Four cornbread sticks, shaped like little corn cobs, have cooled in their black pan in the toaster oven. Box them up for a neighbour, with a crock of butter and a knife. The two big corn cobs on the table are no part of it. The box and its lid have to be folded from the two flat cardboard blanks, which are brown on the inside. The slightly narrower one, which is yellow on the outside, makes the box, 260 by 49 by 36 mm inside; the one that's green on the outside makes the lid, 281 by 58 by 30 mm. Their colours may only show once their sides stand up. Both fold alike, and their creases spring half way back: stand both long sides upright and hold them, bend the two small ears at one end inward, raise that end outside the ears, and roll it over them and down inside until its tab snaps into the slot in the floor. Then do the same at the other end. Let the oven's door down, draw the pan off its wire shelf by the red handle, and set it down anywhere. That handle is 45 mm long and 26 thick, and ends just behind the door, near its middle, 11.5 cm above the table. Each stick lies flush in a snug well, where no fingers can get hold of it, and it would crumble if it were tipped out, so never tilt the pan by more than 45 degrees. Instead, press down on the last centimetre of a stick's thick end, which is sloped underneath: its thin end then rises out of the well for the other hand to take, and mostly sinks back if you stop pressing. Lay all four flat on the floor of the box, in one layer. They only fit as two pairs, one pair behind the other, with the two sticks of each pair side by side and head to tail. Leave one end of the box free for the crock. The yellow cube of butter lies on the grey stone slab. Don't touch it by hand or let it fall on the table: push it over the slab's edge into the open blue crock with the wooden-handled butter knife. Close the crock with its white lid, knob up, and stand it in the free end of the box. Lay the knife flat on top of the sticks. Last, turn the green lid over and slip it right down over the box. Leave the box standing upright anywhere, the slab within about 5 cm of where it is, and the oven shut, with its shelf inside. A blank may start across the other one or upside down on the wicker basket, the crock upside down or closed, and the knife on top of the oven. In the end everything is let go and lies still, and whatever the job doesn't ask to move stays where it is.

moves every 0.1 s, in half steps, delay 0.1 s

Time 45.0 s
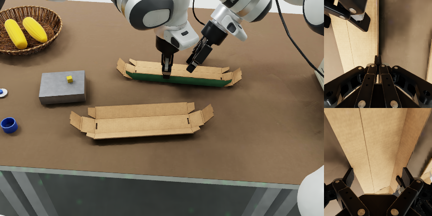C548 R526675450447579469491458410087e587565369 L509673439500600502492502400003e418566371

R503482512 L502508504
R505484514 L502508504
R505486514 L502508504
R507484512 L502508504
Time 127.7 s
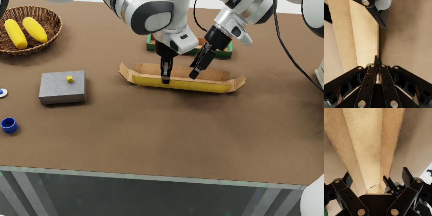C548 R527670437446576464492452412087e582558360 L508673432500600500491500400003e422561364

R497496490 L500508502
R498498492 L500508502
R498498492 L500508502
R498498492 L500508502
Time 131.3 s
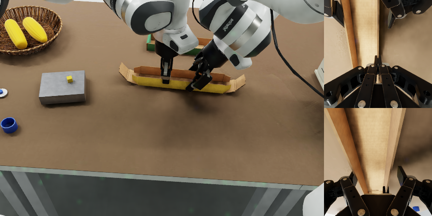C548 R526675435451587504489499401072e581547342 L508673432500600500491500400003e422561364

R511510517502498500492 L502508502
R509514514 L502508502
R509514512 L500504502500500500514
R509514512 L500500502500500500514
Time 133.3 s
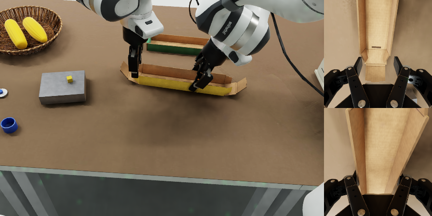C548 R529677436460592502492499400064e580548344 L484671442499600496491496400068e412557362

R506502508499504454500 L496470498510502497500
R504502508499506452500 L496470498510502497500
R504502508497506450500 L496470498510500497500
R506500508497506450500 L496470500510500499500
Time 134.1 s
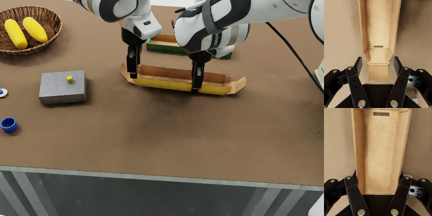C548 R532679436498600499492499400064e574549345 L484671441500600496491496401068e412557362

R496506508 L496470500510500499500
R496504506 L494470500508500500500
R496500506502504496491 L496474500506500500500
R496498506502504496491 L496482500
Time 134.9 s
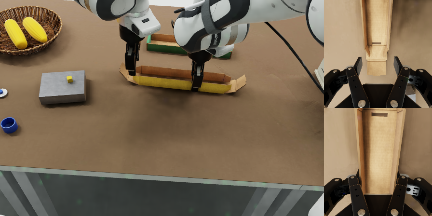C548 R532679437499600500492500400055e574550345 L483668441500600499491499400068e412554358

R496502502 L504496504
R496502502 L504496504
R494502502 L504496504
R494502502 L504496504
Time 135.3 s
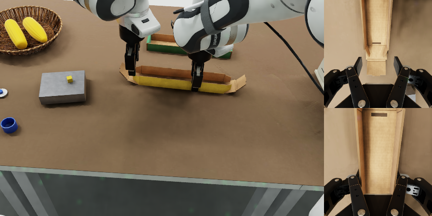C548 R533679437500600500491500400055e574550345 L483668441500600499491499400068e412554358

R494500502 L504496504
R496500500 L504496504
L504498502
L502498502
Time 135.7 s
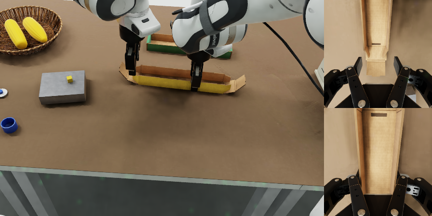C548 R532679437500600500490500401055e573550345 L483668441500600499491499400068e412554358

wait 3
L502514506500502500500
L505528510500506500500
L505544510
L504556508
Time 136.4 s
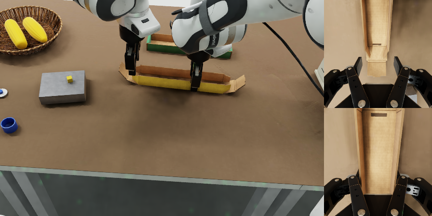C548 R532679437501600500490500400055e573550345 L483668442500600500490500401068e412554358

R500500500500502500500 L504548508500502500481
L505534510500502502481
L503518510502502502463
L503508510502502502479
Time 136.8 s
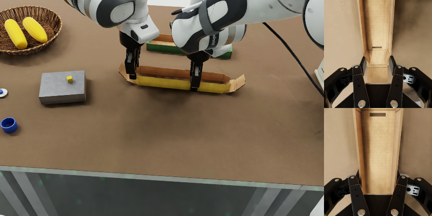C548 R532679437501600500490500401055e573550345 L483673441501600499489499401050e412556360

R500500500500502500500 L505504510502502502463
L505502510502502502479
R500500500500504502500 L505500510502502502490
L505496510502502502506
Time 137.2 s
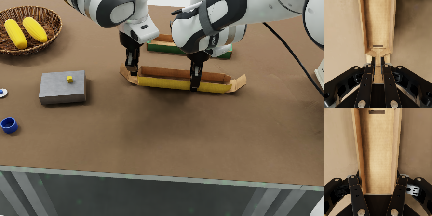C548 R532679437501600500489500401055e573550345 L483673441501600499489499401013e412556360

R500500502500502502493 L505466510502502502507
R500500502500502502493 L505436510
R500500500500502502493 L502434508
L502448502498456502500
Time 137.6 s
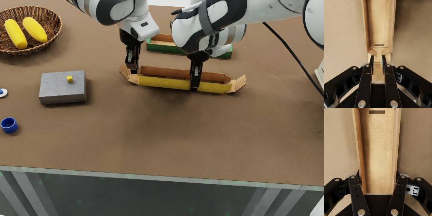C548 R532679437501600500488500401054e573550345 L483670443501600501488501401019e412555359

L500470496496410502500
L500490496494374502500
L500500496494356502500
L502502498494348502500
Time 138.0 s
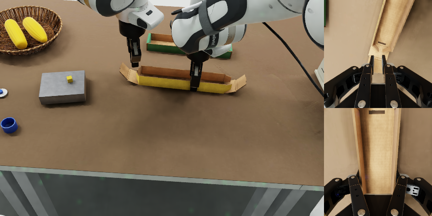C548 R532679437501600500488500401054e573550345 L483664443502600501529501404019e413553356

L502500498496346502500
L502496500496344502500
L500496500494344502500
L482496501489388489489
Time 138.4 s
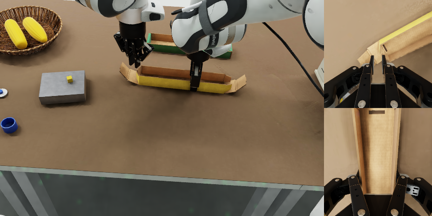C548 R532679437501600500488500401054e573550345 L484665443502600502587499451019e414553355

L464498502487432475490
L446502505488466463490
L430506506491482456500
L426508502493494454491
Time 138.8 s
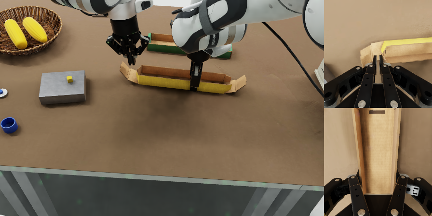C548 R532679437500600500487500401054e573550345 L480664444516599497598484486009e412551353

L432506498495498452491
L446518493496500458491
L457530490498502462500
L479548489499502476500
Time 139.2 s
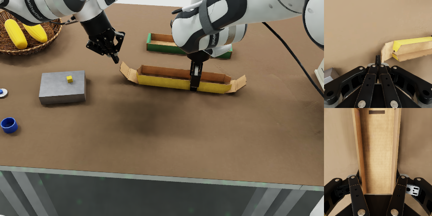C548 R532679437500600500487500401054e573550345 L469665446539592495591460490000e406550351

L495562490499502486500
L520562491498502494500
L538558494
L554540495
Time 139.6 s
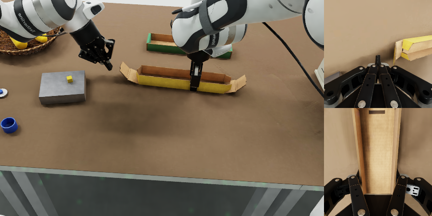C548 R532679437500600500487500401054e573550345 L465672444545589496588455490000e404550353

L564526496
L570508496498502496514
L572492498498500496509
L568488502498498496527
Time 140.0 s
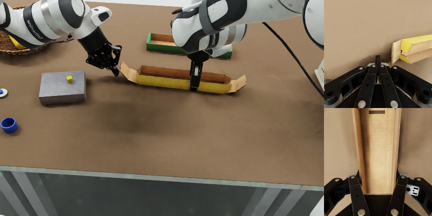C548 R532679437500600500487500401054e573550345 L471675443546589495588454488006e405551355

L562486504496498498515
L548492505496496498517
L540488506496496498505
L532486504
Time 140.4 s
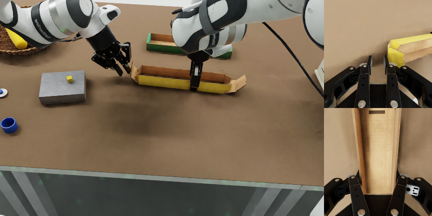C548 R532679437500600500487500401054e573550345 L476673442546589495588454488027e406551355

L532482504
L530480504
L526476503
L524474499
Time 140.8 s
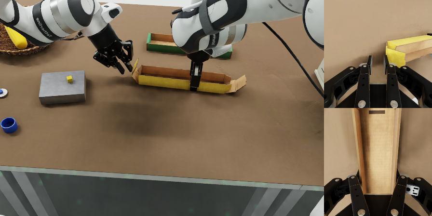C548 R532679437500600500487500401054e573550345 L478672443547588496588453488027e406551355

L522474497
L520480495494500500500
L518486493492500500500
L518492493492500500500
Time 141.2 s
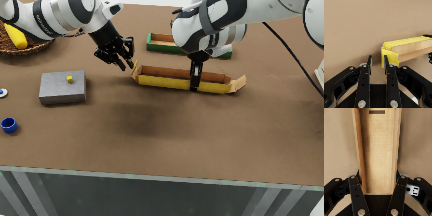C548 R532679437500600500487500401054e573550345 L479669444547588498588453488027e407551354

L516494493492500500500
L516496493492500500500
L516496493492500500500
L516496493492500500500
L516496493492500500500
L516496493492500500500
L514496495494502500500
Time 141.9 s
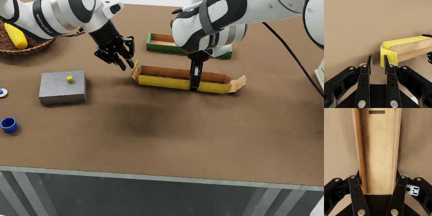C548 R532679437500600500487500401054e573550345 L479669443547588497588453489027e407551353

L510498499
L504502502
L498506504
L498506504
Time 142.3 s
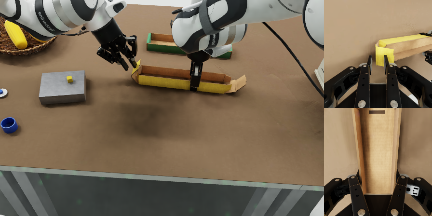C548 R532679437500600500487500401054e573550345 L481667442547588495588453489027e407551353

L498506504
L498506504
L498506504
L498506504
L498506504
L498506504
L500506504
L502504504
